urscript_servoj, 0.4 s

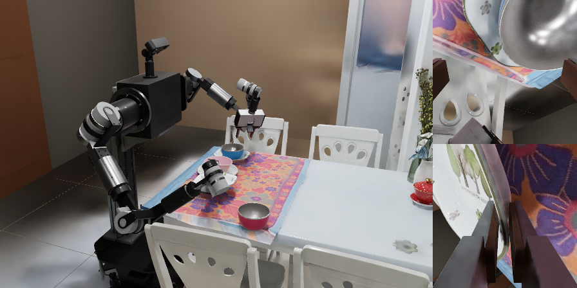R joints 138 -69 -105 -85 87 118 37, 393 -247 75, -26 69 -68, 4 -69 -72, 6. L joints -146 -91 147 -100 -80 143 -42, 391 279 144, -31 32 -90, -81 -58 7, 73. Camera 940 -1681 836, -32 88 -34, 94 34 0
servoj([2.4036, -1.2060, -1.8264, -1.4811, 1.5263, 2.0533, 0.6534]) # right
rq_move(233) # right
servoj([-2.5487, -1.5871, 2.5627, -1.7427, -1.3984, 2.5012, -0.7325]) # left
rq_move(2) # left

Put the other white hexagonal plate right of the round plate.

servoj([2.3394, -1.0985, -1.8612, -1.5982, 1.6535, 2.0692, 0.6775]) # right
rq_move(255) # right
rq_move(3) # left
